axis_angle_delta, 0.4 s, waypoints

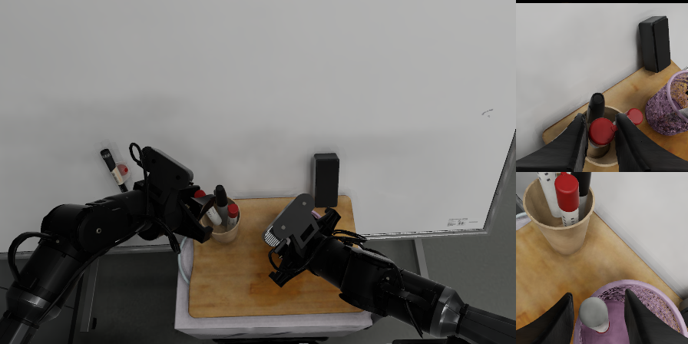R 216 -23 135, 52 40 -75, 71 -69 13, 32. L 264 114 192, 54 -50 -68, -61 -79 10, 20. Camera 14 15 813, 43 1 -90, -2 -100 -2

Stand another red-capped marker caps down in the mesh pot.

right position: -1.8 -2.0 3.8; rotation: 0.94 -0.15 -0.31 7.2; gripper: 3.4
left position: -0.1 0.6 10.4; rotation: -0.46 -0.31 0.83 5.6; gripper: 0.9
